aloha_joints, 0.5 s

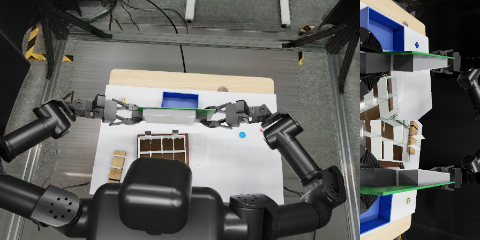R joints -27 -65 43 -103 -41 -4 59, 393 -135 167, 0 93 -37, 100 3 7, 29. L joints -79 73 -107 -107 54 -15 -40, 386 116 171, 6 -93 -37, -100 -3 -8, 29. Camera 11 -47 1252, 32 0 -95, 5 -100 1
[-1.385, 1.272, -1.868, -1.873, 0.940, -0.266, -0.707, 0.31, -0.475, -1.133, 0.746, -1.806, -0.720, -0.069, 1.030, 0.31]

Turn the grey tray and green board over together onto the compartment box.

[-1.448, 1.293, -1.884, -1.906, 1.303, 0.132, -0.926, 0.13, -0.590, -1.090, 0.783, -1.840, -0.975, 0.468, 1.172, 0.13]
